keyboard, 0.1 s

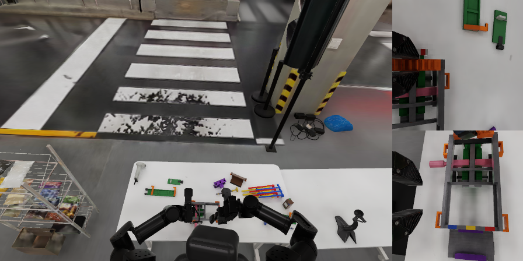R 162 1256 436, -27 96 0, 96 27 -1, 38. L -8 1295 522, 0 90 44, 100 0 -1, 20. Camera 1398, 2 72 69, 100 -3 0

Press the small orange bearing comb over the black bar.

L> f1 x20
